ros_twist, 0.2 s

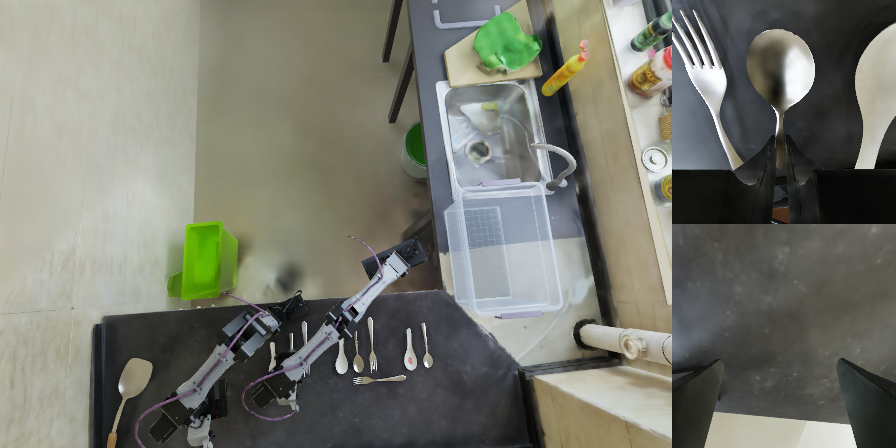R 125 -480 133, 28 -3 -96, -19 -98 -2, 86. L 138 -232 24, 2 3 -100, -33 -94 -3, 6. Camera -5 -1 1348, -16 7 -99, 41 91 0

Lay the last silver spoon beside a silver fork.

right_twist: {linear: {x: 0.000, y: 0.000, z: 0.000}, angular: {x: 0.00, y: 0.00, z: 0.00}}
right_gripper: {position: 0.087}
left_twist: {linear: {x: 0.000, y: 0.001, z: -0.020}, angular: {x: 0.03, y: 0.01, z: -0.01}}
left_gripper: {position: 0.000}
